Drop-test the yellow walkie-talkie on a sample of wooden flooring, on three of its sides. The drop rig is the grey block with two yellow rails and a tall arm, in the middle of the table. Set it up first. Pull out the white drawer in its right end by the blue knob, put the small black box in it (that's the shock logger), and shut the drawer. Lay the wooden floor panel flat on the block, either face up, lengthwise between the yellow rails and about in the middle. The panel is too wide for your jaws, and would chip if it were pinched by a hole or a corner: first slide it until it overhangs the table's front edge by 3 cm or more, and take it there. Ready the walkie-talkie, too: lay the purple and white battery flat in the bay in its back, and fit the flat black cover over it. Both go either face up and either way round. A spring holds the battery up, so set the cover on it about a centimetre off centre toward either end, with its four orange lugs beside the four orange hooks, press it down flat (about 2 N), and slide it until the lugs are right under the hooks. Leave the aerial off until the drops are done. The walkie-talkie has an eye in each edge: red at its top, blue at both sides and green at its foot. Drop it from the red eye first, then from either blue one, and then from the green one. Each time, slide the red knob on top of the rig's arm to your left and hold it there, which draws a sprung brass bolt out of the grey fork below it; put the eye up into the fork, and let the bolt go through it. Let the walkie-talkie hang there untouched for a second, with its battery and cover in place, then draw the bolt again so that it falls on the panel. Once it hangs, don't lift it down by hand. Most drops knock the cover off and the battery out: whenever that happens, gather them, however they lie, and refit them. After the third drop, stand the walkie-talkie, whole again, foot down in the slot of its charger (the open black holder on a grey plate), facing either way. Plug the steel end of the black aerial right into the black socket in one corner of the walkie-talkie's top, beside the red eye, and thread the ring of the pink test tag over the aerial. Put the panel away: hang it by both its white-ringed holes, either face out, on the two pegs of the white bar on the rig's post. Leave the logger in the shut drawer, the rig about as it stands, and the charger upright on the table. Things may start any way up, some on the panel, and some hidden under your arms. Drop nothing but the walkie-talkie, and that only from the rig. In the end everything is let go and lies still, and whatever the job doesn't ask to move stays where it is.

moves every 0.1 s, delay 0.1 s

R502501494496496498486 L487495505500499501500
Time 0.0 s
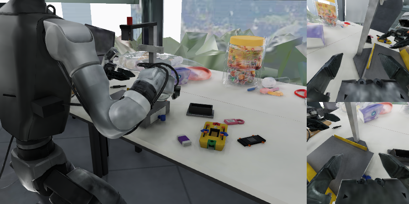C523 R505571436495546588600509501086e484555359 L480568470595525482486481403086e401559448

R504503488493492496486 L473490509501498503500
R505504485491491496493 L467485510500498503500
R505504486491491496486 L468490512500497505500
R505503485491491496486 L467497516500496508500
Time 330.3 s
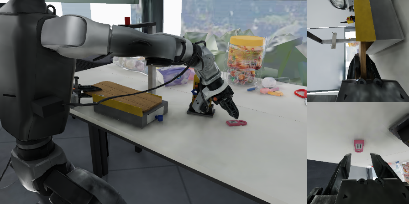C523 R561581424554584510480501598045e505525391 L455575453597505524495600502007e380542456

R502507498
R502510496
R501512495
R500509495
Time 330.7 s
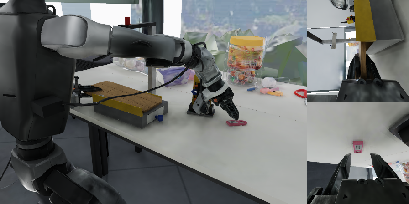C523 R562583424554584511481499598045e504526392 L455575453597505524495600502007e380542456

R500508496
R500509496
R501508496
R501508496
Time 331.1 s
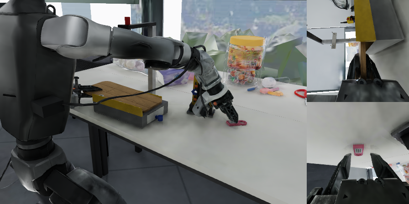C523 R562585424554584511481499598045e504528393 L455575453597505524495600502007e380542456

R500509495
R499509495
R500506495
R500504496
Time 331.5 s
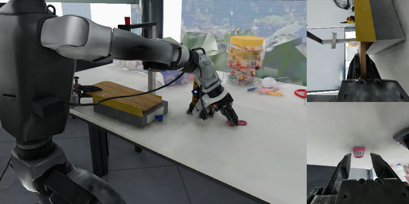C523 R562587424554584511481499598045e503529394 L455575453597505524495600502007e380542456

R500503496
R499503497
R500503496
R499502497
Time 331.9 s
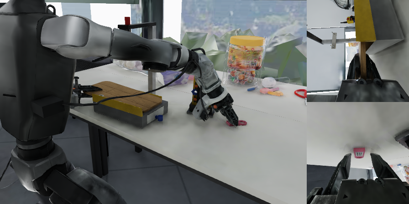C523 R562587423554584511481500598045e503529395 L455575453597505524495600502007e380542456

R500501497
hold
hold
hold
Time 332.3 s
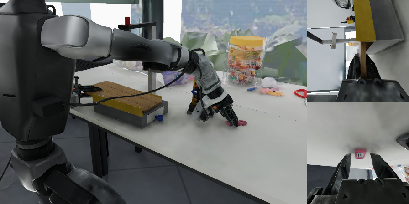C523 R562587423553584510481500598045e503530395 L455575453597505524495600502007e380542456

hold
hold
R500500500501500500460
R500500500501500500460
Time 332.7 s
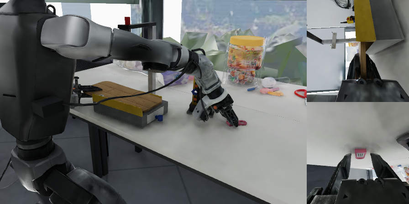C523 R562587423554584510481500598038e503530395 L455575453597505524495600502007e380542456

R499501501501500500469
R500500501500501501477
R500500500500501501477
R500500498500500501477e500500500
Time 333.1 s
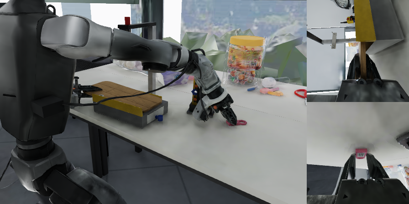C523 R562587423554584510481500598023e503529394 L455575453597505524495600502007e380542456

R498483498
R496466499500498499490
R488452502501494500490
R480447508502489501490
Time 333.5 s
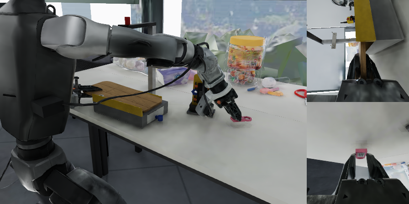C523 R563580419555583508482503598023e505524387 L455575453597505524495600502007e380542456

R475445509502487502490
R472447510501487502490
R469449515501486502490
R467450518501485502490
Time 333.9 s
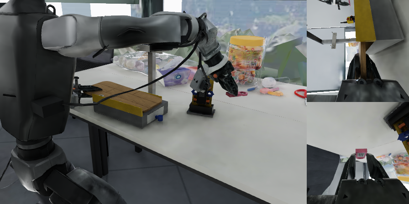C523 R555557419553583516468503595023e506512375 L455575453597505524495600502007e380542456

R465454523501485501490
R463458527501486501490
R465469531501487501490
R469477532501489501490
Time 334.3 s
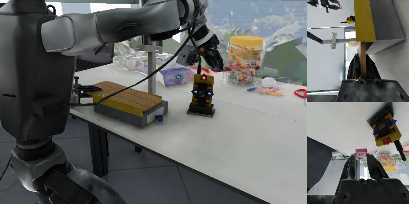C523 R545544425551583522455503589023e505507373 L455575453597505524495600502007e380542456

R474483531501490501490
R483487522502494501490
R486491519503495501490
R487493520503495501490
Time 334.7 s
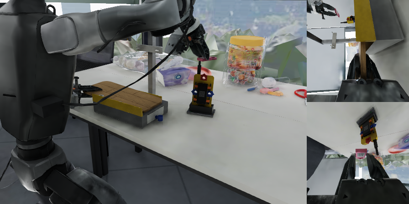C523 R537540432548584526447504585023e505505377 L455575453597505524495600502007e380542456

R486492523503495501490
R488492520503496501490
R491493516503497500490
R493494514503498500490
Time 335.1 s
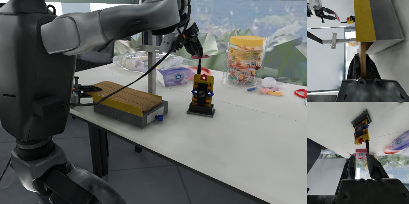C523 R533539438547584528443504582023e505505380 L455575453597505524495600502007e380542456

R493493514503497500490
R492493514503497501490
R493493513502497501490
R493493512502498501490
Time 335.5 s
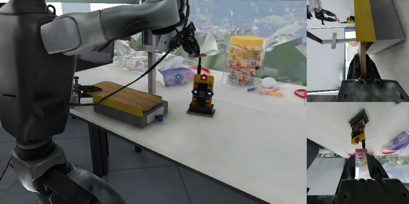C523 R531539440546584530441504581023e505505382 L455575453597505524495600502007e380542456

R495494509
R497495507
R498495507503499501490
R498495506503499501490
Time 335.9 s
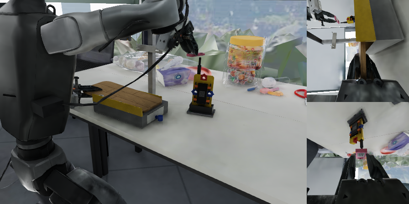C523 R530538441546584530440504580023e505505383 L455575453597505524495600502007e380542456

R498495506503499501490
R498495506
R498495505
R498497503
R498499502
hold
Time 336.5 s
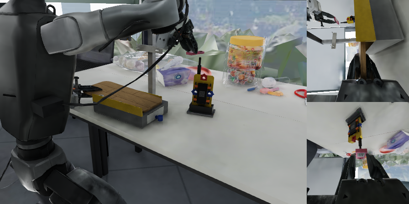C523 R530537442545583531440502580023e505505383 L455575453597505524495600502007e380542456

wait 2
R502503502
R503506504500499499490
R504509502
R504511499
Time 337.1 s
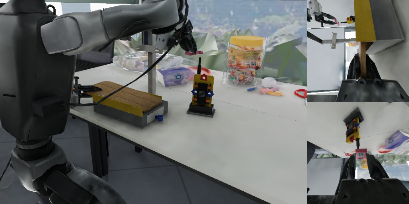C523 R529538444544583533439501579023e505505384 L455575453597505524495600502007e380542456

R503512499
R502512499
R503511498
R502507497
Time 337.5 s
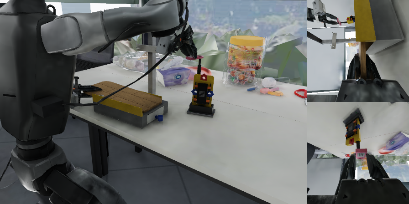C523 R530542444544583533439501579023e505507384 L455575453597505524495600502007e380542456

R503506497
R502508497
R502510498
R502509498
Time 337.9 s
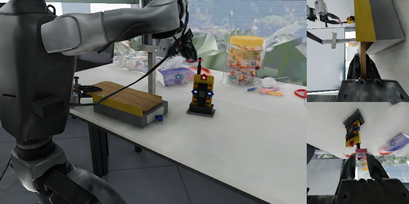C523 R530544444544583533439501579023e505507383 L455575453597505524495600502007e380542456

R503506498
R502503498
R502502498
R502502498
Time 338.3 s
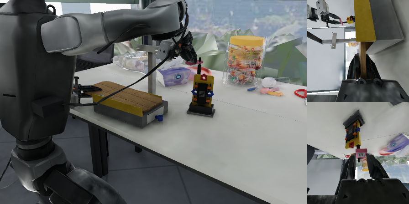C523 R530545444545583533439501579024e506508383 L455575453597505524495600502007e380542456

R502502497
R502502497
R502502498
R501501499
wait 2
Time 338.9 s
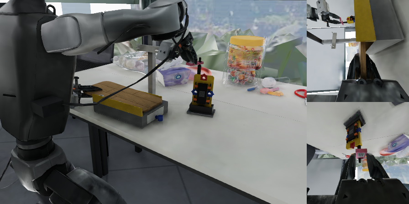C523 R530546443545583532439502580024e506508383 L455575453597505524495600502007e380542456

hold
R501501499501500500490
R502502498502499499490
R501505499
R500508501
R499509502
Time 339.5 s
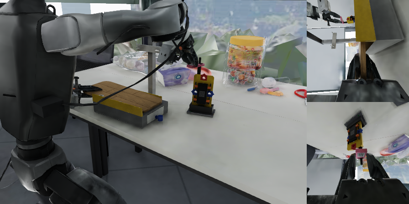C523 R531548442546583533439502579024e506509381 L455575453597505524495600502007e380542456

R500508501
R499507501
R500507500
R500507500
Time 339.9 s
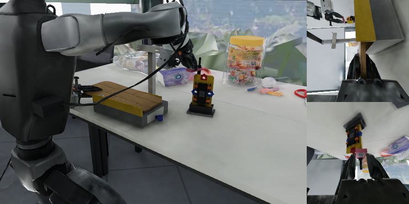C523 R530551442546582534439501579024e506510381 L455575453597505524495600502007e380542456

R500507500
R500504501
hold
hold
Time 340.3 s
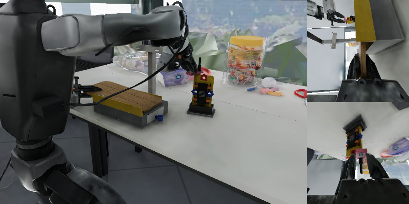C523 R530553442546582534439501579024e506511381 L455575453597505524495600502007e380542456

R499500501500500500514
R499500501500500500512
R499500500500500500510
hold
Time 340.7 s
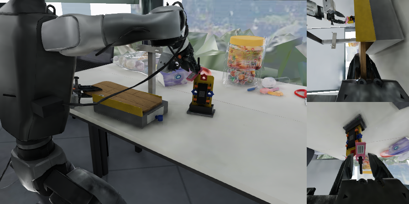C523 R530553443546582534439501579034e506511381 L455575453597505524495600502007e380542456

hold
hold
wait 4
R490489494 L500487500
R481478487 L501474500
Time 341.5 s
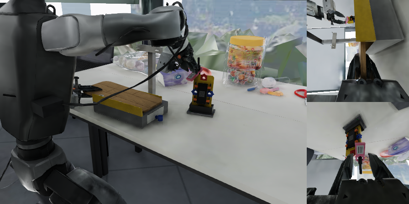C523 R530553442546582534439502579035e506511380 L455575453597505524494600502007e379542456

R474474490503493504511 L504467502494500503493
R474476497507485507511 L508465502488500504493
R475479500508480509517 L512466503483500506493
R475479502509479509512 L514469503480499508493
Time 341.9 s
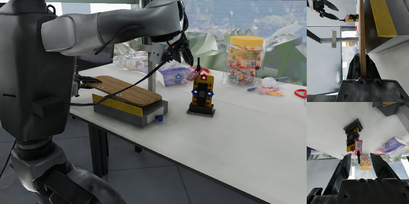C523 R523544438540582541433496574047e505507374 L455568454596517524484599494007e377534459

R474479502509479509517 L515470503479499508493
R476479501509480509512 L514472503479499508493
R477479501508480509517 L514475503479500508493
R477479501508480509512 L514475502479500508493
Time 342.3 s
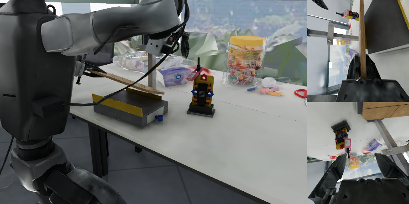C523 R515537438519580557418481554069e503505368 L459561457591537520470591470007e378524462

R479479499508480508511 L516474498479501507493
R480479498509480508506 L515476499480500508493e508492505
R479478498509481508505 L514479504480499509493
R479478498509481509500 L514480510481498509493
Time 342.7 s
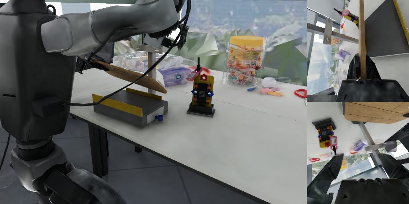C523 R507528437493573568410466527084e502504367 L463556457583555506456572446007e381519464

R480479497508481509500 L514479512482497509493
R480479498508481509500 L514480511481497509493
R487487498505488506500 L514481512481497510493
R495495498502495503500 L514482513481496510493
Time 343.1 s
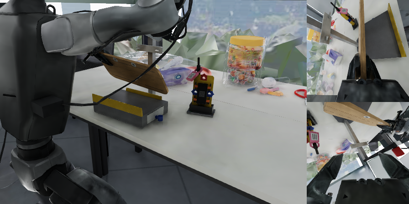C523 R500521437472564571410456504085e503504368 L466552458573568491446550432007e388518467

L514482513481496509493
L514482513481496509493
L514484513481496509493
L514485512482496510493
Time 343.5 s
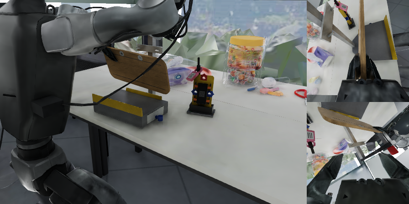C523 R500520436471564571410456503085e503504369 L469550460563574478442527423007e395518470

L510487510488496505493
L510487509489497504493
L510488507489497504493
Re497494498 L512486508489498503493
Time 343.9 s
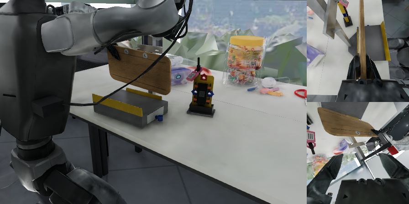C523 R500520436471564571411455503085e503504369 L471549461554577466441505419007e402517471

Re497494498 L511487509489497503493
R501502501 L512487509489497504493
R500503500 L513487508489498504493
L510487508493498501493
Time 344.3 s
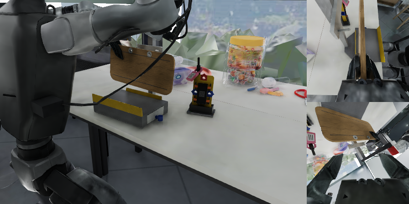C523 R500521436470564571411454504085e502503368 L473549462547576455443487419007e409517471

R499498501 L507488507497498498493
R499499500 L506486504500498496493
L507486501501499495493
L508486501501499495493
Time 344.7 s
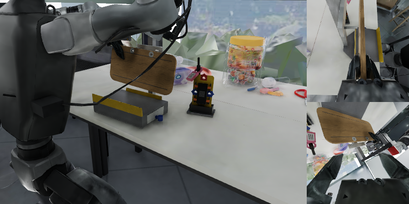C523 R500521436471564571411455504085e502503368 L473550464544576452445481419007e412516471

L508485502501499494493
L506488501500500495493
L504492500500500497493
L502495500
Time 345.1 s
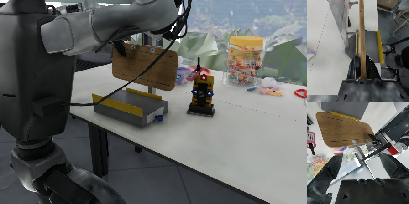C523 R500521436470564571411455503085e502503368 L475547465548574453445484418007e412516471

L501498499
hold
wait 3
L500503498
L499505497499500499493
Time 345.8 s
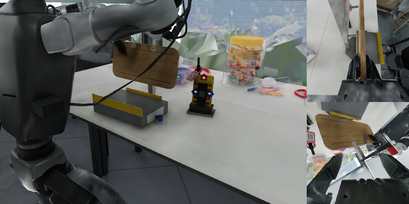C523 R500520436470564571411455503085e502503368 L475546465548574453445484418007e412516471

L499505497
L499502498
hold
hold
